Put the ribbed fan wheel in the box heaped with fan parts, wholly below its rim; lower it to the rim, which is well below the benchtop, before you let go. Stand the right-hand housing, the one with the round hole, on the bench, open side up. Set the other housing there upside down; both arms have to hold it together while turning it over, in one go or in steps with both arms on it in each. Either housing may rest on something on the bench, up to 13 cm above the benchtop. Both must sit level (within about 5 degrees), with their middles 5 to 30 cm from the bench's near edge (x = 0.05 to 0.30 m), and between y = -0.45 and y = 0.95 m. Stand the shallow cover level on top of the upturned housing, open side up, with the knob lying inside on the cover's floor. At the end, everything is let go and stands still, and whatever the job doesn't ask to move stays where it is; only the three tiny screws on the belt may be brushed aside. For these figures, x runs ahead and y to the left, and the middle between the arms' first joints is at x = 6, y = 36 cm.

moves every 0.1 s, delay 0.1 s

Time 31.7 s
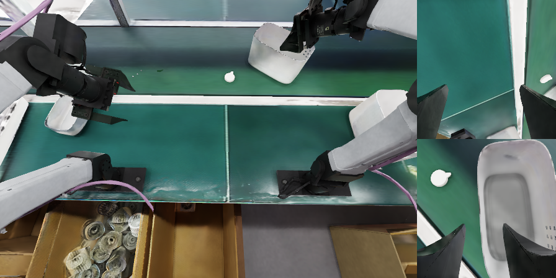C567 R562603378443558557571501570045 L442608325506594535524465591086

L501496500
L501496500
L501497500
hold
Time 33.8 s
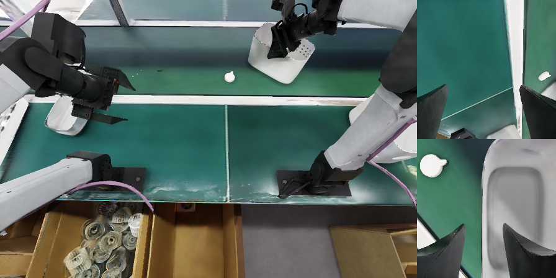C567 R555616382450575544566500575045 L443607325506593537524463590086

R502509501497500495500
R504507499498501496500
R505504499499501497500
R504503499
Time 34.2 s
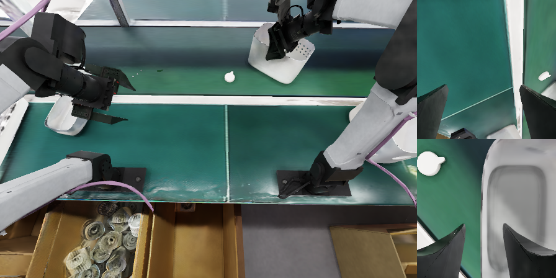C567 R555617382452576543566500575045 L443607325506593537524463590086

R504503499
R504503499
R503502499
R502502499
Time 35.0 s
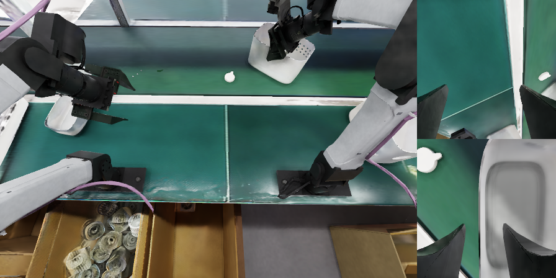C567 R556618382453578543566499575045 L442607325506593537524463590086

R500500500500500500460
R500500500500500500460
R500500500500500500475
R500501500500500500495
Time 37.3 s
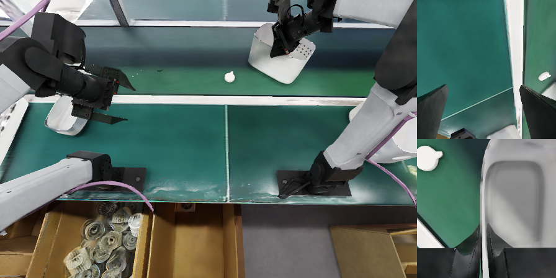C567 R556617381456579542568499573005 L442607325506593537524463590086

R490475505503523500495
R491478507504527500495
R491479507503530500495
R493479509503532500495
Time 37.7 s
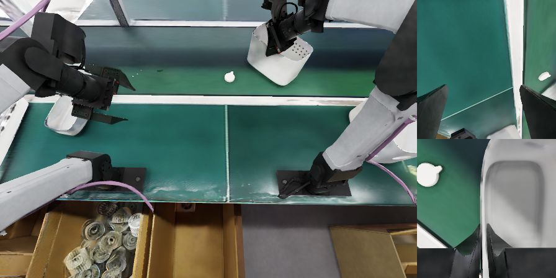C567 R551616382466580549582499558005 L442607325506593537524463590086

R494476512504533500495
R495474514505533500495
R494472516506533501495
R494471520506534501495
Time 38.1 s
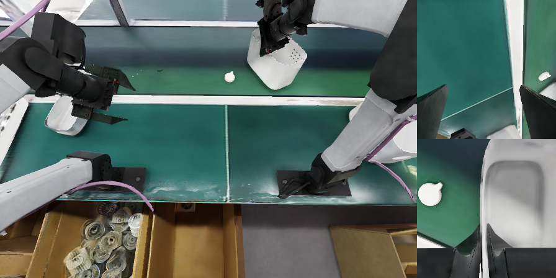C567 R546615382482582555594498534005 L442607325506593537524463590086

R493473522506534500495
R493480522506534500495
R493488519505534500495
R494491518506534500495
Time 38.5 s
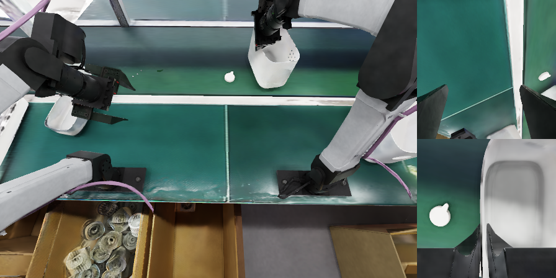C567 R541613385499582557600497506005 L442607325506593537524463590086

R495493517507531500495
R497495516508527499495
R500493514508521499495
R502493513507515499495
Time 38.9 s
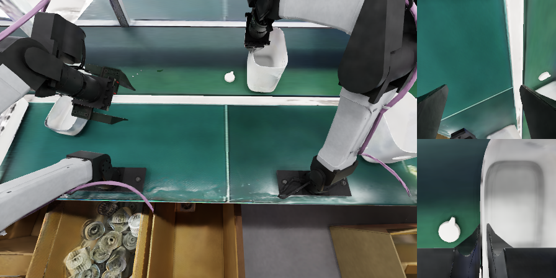C567 R538617386514581557598496482005 L442607325506593537524463590086

R503493511506511499495
R503496510505508499495
R501498510504507499495
R501499509504506499495
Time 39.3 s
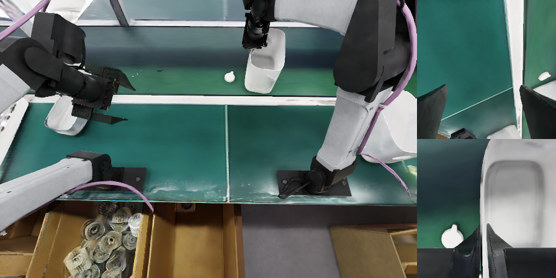C567 R538617387518580558597496475005 L442607325506593537524463590086

R501501508503504499495
R501504508503504499495
R501504506502503499495
R501503504501503499495
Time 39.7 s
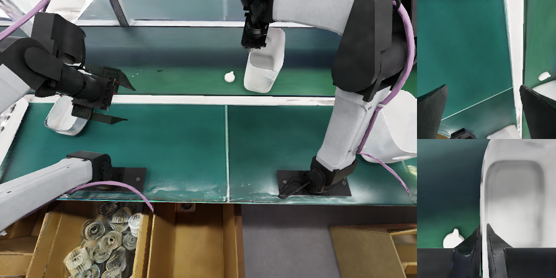C567 R538618388519578559596497473005 L442607325506593537524463590086

R501503503
R501503503
R501503503
R501503503
R501503503
R501503503
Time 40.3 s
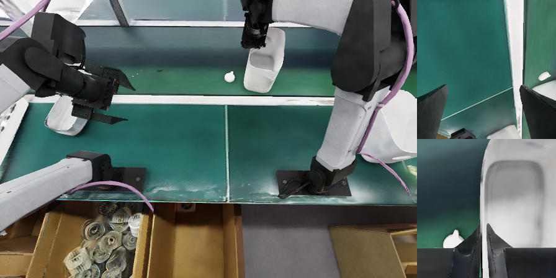C567 R538618388520578559596496472005 L442607325506593537524463590086

R501503503
R501503502
R501503502500501500540 L504500505500500499494
R500502502500500500540 L508501510500501498494
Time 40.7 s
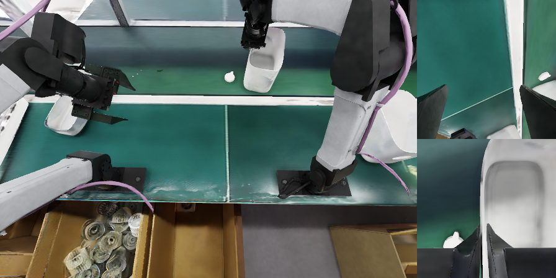C567 R538618389521578559596496471017 L443607325506593537525462589084

R500499501501500500540 L517502520499502496500
R500490502503500500536 L525503527498503494500
R500488501503500500529 L525501525499502494500
R500483499505499499512 L528500524499502493500
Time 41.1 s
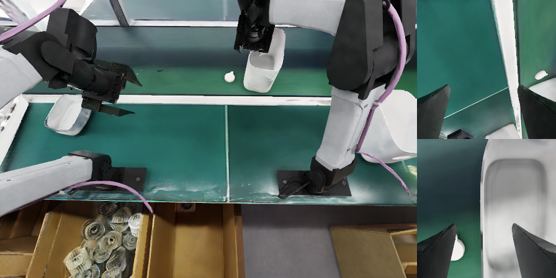C567 R538620389522578558595495470079 L449610333510593536527463589081

R499476497508499499500 L531498527500502491500
R498471494509499498500 L535499531499503490500
R499470493508498498500 L526500521498502492500
R499458494512499498500 L528500520498502492500
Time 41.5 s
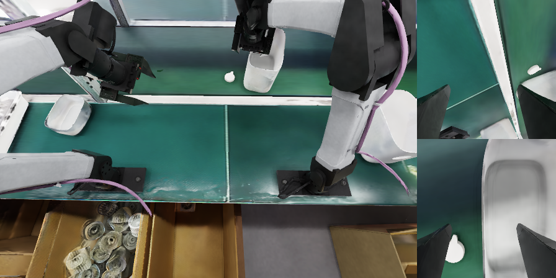C567 R537620389523575561595495470079 L456611341516592536527461588081

R501451492514499497500 L531499524499503492500
R502447489516499496500 L536500529499503491500
R502454490514499497500 L528500520499502492500
R511461491511501497500 L528501520499502492500
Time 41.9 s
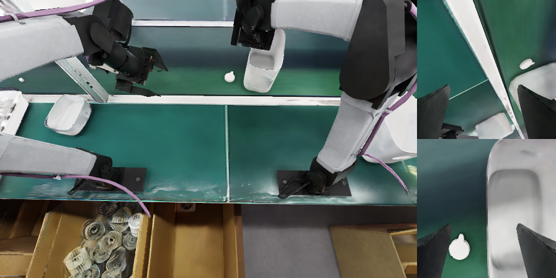C567 R536609387524565572595498469079 L466612350523591536527459587081

R518467492509502498500 L532501523499502491500
R521468492510503499500 L537502528499503491500
R518469493509503499500 L528502519498502492500
R526475495506505501500 L528502520498502492500
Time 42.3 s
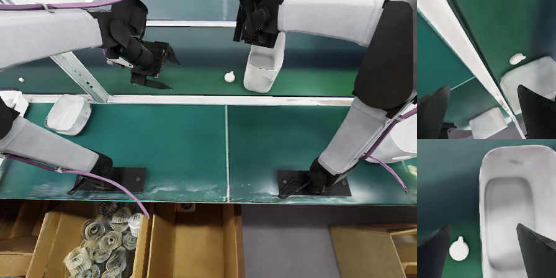C567 R539605386527560575594500467079 L475614358529589535527457586081

R536482498504508504500 L531502523499502491500
R544486499504510506500 L538503528500503491500
R534485499504508506500 L529503518498503493500
R529486498504507509500 L529503519499502492500
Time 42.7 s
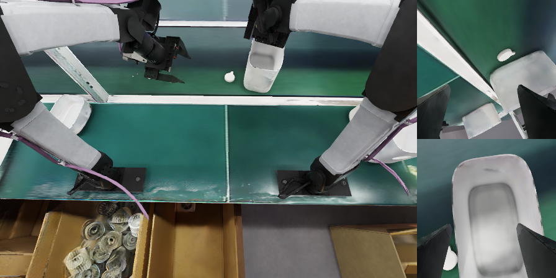C567 R550606387533560573590502457079 L483615365535587536526455585081

R528488498503507511500 L531503524500502491500
R534490498503509513500 L536505527500503491500
R525489497503507511500 L528506518498502493500
R521490496503506512500 L529505518499502492500
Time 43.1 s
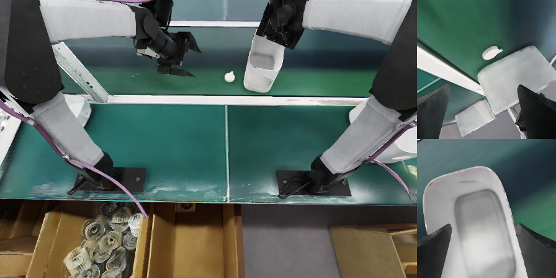C567 R560607388536563569584510447079 L492617374542583537524451584081

R520490496503507513500 L531505523500502491500
R526491496503508514500 L536507527500502490500
R520490495503506512500 L528508518498502493500
R516490494502506512500 L528508517499502492500
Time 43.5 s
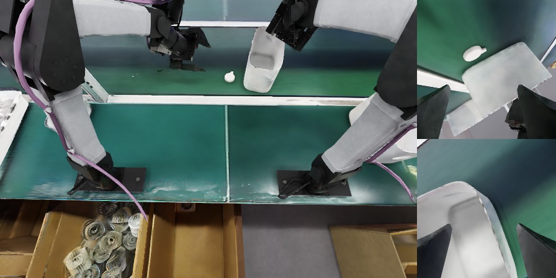C567 R567608389536566566578518440079 L500619381547580538522448582081

R515490495502506513500 L531506522501502491500
R519490496502508515500 L536509526501502490500
R514487498503506512500 L527510517499502493500
R511487499504506513500 L528511516499502492500
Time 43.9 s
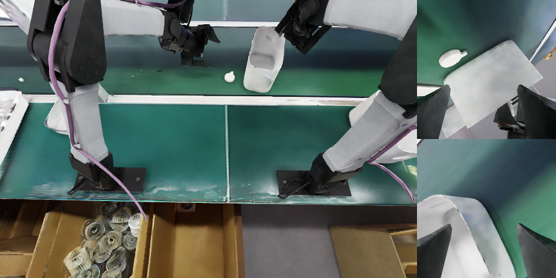C567 R573611388535571561569525432079 L509621389553574541519443580081

R509487501504506514500 L531509520501502491500
R514488501503508515500 L536511525502502490500
R510486502503505512500 L527512515500502493500
R512488504503507515500 L527514514500502492500
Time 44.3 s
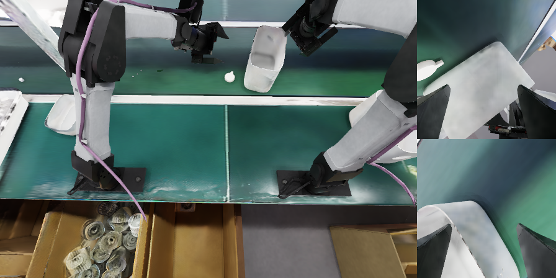C567 R577611388531575559560532427079 L518623396559568544515438577081

R513492504502510518500 L530512519501501490500
R510492504502508515500 L524510514500501492500
R508495505501508517500 L517512505498502495500
R506496505500509520500 L512508503498502496500
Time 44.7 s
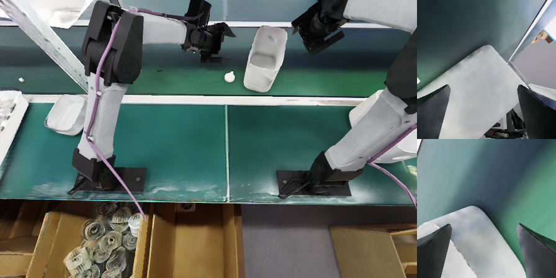C567 R581612388527579554547538420079 L524626401563563546511435575081

R509497506499511523500 L510504504499502496500
R507498506499512524500 L507504501499502497500
R503498505498511525500 L505506499498502498500
R501498505498511525500 L505506498498502498500
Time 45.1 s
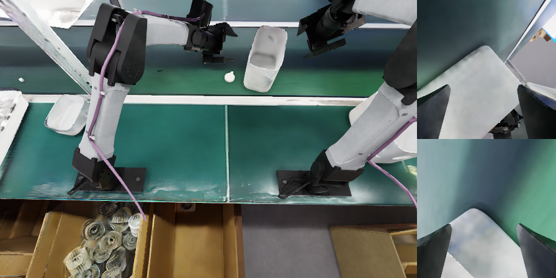C567 R585615389517587546526541412079 L525625403564561546509434574081

R499498504497511526500 L505506498498502498500
R498498504497510526500 L504506498498502498500
R496499503496510526500 L504506498
R495499502495509526500 L503503499
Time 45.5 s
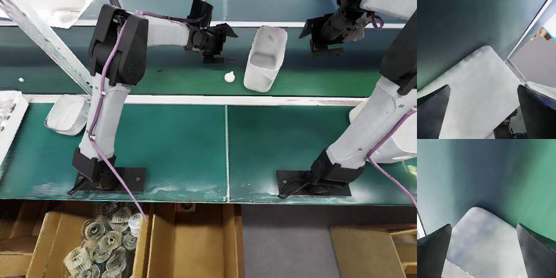C567 R586619389502593537504536407079 L526627402565562545510435575081

R493499501494509526500
R492498501494508526500
R490498500494508525500
R490497499494507525500
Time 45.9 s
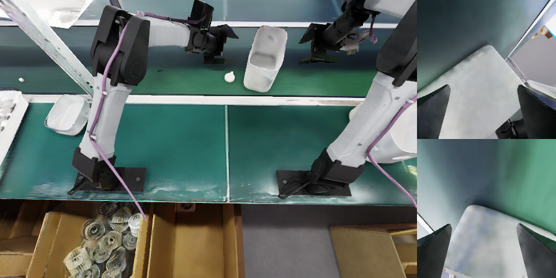C567 R586623388484595526487524404079 L526627402566561544510435576081

R489497498493507526500
R489496497493507526500
R488495497493506526500
R487494497493506526500
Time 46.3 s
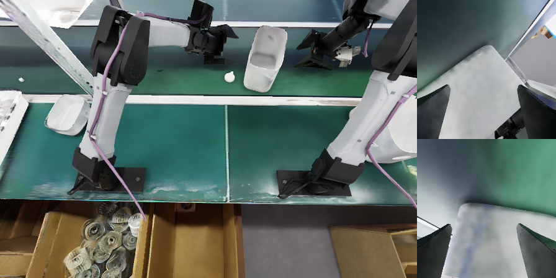C567 R584627386465592515475506403079 L526627402566561544510435576081

R490490501497504520500
R492489501498503519500
R492488500499503518500
R493490499498503518500
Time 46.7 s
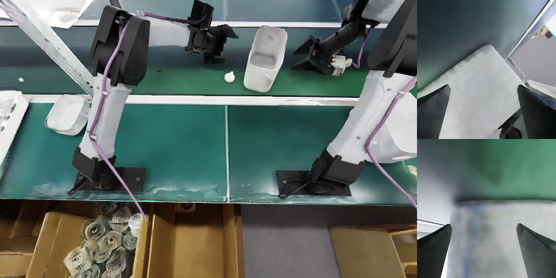C567 R582628385450586509470493405079 L526627402566561544510435576081

R495489500499503514500
R495488501499503515500
R494487500499503517500
R496488500500503515500
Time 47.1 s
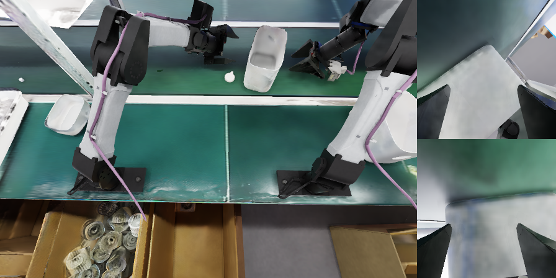C567 R580629383440580505469483406079 L526627402566561544510435576081

R497489501501503513500
R497487501501502511500
R497486501502502509500
R499487503503501507500
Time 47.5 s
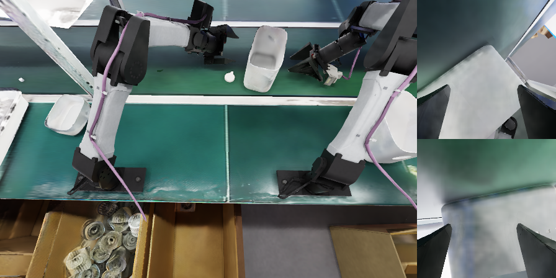C567 R579630382434575504469478408079 L526627402566561544510435576081

R500486503503501506500
R501487503503501505500
R501488503503501505500
R501490503503501503500
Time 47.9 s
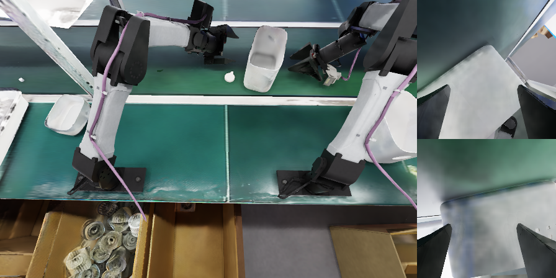C567 R580629383432573505468477408079 L526627402566561544510435576081

R500492501503500502500
R499494500
R500495500
R500496500
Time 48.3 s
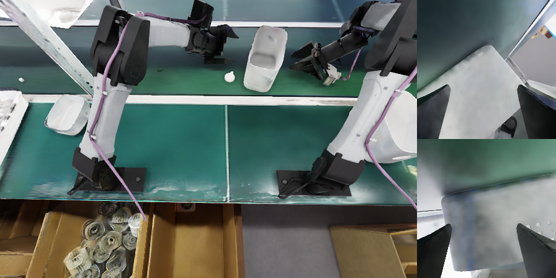C567 R579628383430571507469478408079 L526627402566561544510435576081

R501497500
R501497500
R501497500
R500497500
R500497500
R500497500
R500497500
R500497500
R500498500
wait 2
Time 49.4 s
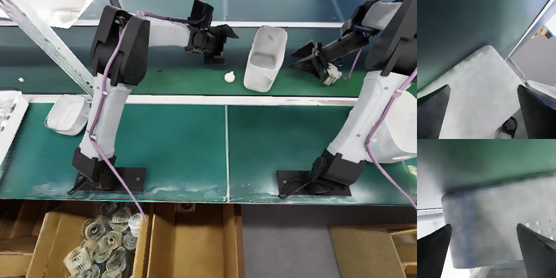C567 R580627383430571507469479407079 L526627402566561544510435575081

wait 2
R498501498 L501500498
R496501497 L502500496
R491501495499499500500 L505500491500502500500
R486502493 L508500485499504501500
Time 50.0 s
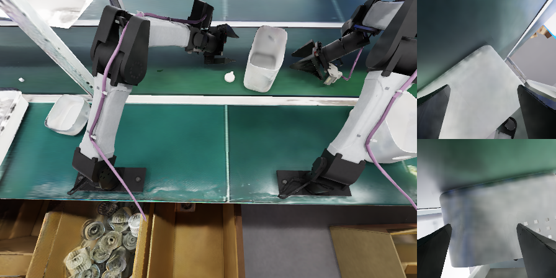C567 R579626382430571507469478408079 L527626402566560545509434575081

R483503493499498500500 L509501480499505501500
R480502492 L509501479499506501500
R480502493499497500500 L507501479499506501500
R486502496 L503499483499504500500
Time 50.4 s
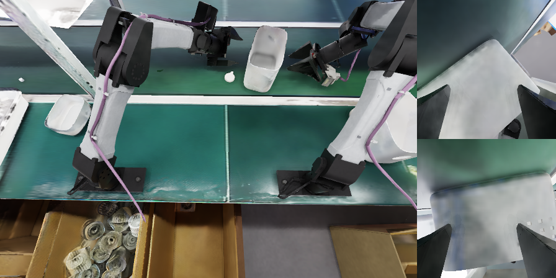C567 R575626380430571506470479407079 L531627399567561542512434574081

R489503497 L502498484499504500500
R490503497 L502495484499504500500
R488503496 L503492484500505500500
R488502497 L504491482500505499500
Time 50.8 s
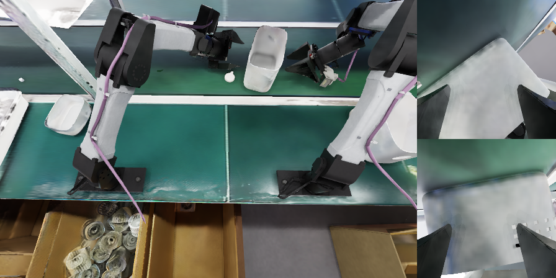C567 R574626379430572506471479407079 L532629397567562541514435575081

R489502497 L504490483500505499500
R490503497 L503488484500505499500
R492503498 L502485487501504499500
R492503499 L501485489501504499500
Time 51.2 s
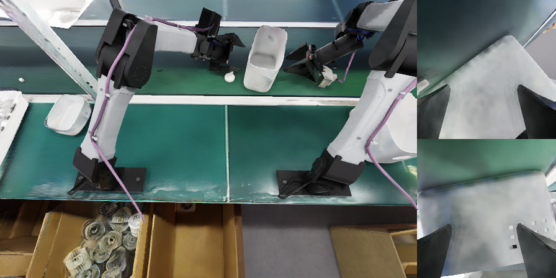C567 R573626378430572505471479407079 L533630394568562539516436575081

R493503500 L500485490501503499500
R493503499 L500484491501503499500
R493503500 L500484491501503499500
R493503499 L500484491501503498500
R495502499 L500485492501503498500
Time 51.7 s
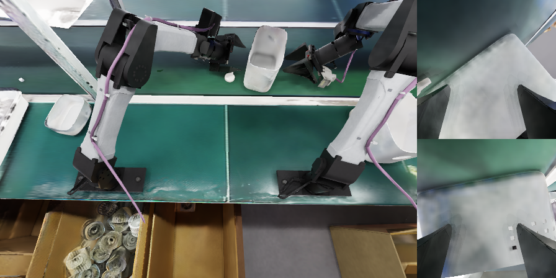C567 R571626378430572505471478407079 L533628393569562538517435575081

R497502499 L500490495
L500496498
hold
L499503499
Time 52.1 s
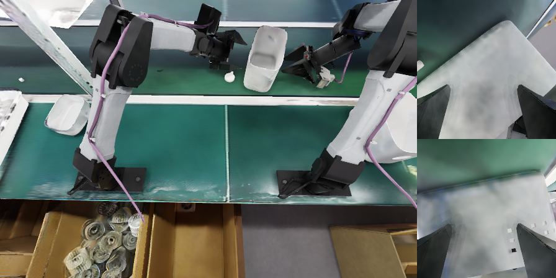C567 R571627378430572505471478407079 L533626392570561537517435574081

L499502500
hold
hold
hold
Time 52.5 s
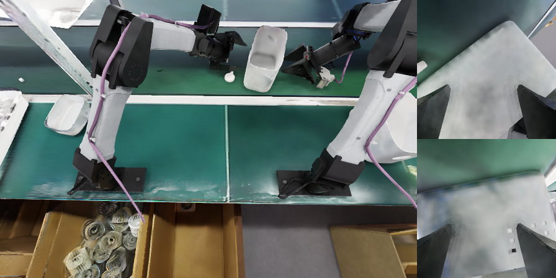C567 R571627378430572504471478407079 L533626392570561537518435574081

R498500500500499500500 L501500500
R497500500 L502500498
R493500500500497500500 L506500495500501500500
R491500500500497500500 L508500493
R489499501500496501500 L512499490500503500500
R488498501501497502500 L513498488500503499500
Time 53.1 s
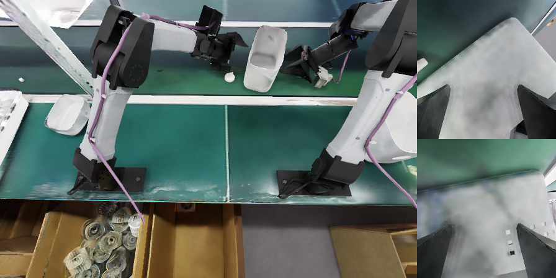C567 R568627378430572502474478406079 L536626389571561535519435574081

R487495503502497504500 L516495484499505498500
R483492503502497506500 L520493479499508496500
R480491503502497507500 L524491475498509495500
R477489504503496508500 L528489470498511495500
R476489503502496508500 L528489470498511495500
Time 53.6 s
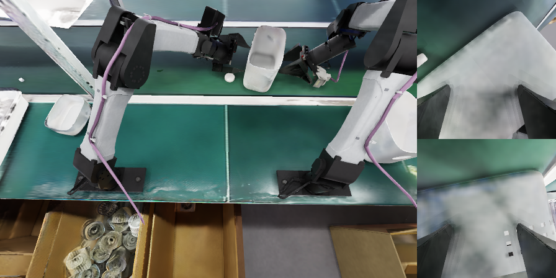C567 R567627378430572502474477406079 L536626389571561535519435574081

R476489503503496508500 L528489470498511495500
R477488503503496508500 L528488469499511495500
R477486502503496508500 L527486469499512495500
R477480500503496509500 L527480467499512495500
R477473499503496509500 L527474465499512495500
R477463496504496509500 L527463462499512494500
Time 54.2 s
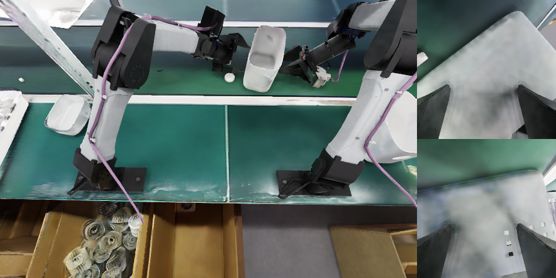C567 R567626377430571501474476406079 L536626388571562534520436575081

R478454495505496509500 L528455461500512493500
R478452496507496508500 L528452461501512492500
R479454496507496509500 L529455462501512492500
R479463498507496509500 L529463463500512492500
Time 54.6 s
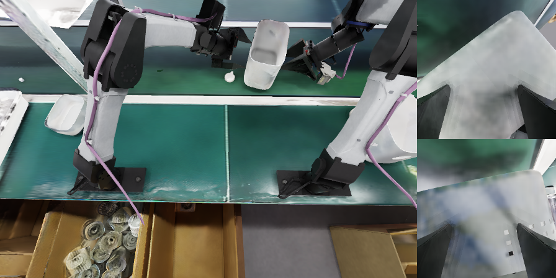C567 R567617375430572502474477406079 L535617386571561535520435573081

R480469499506496509500 L530470463500512492500
R480475500505496509500 L530476465499512493500
R480479501505496510500 L530480466499512493500
R480480501505496510500 L530481466499512493500
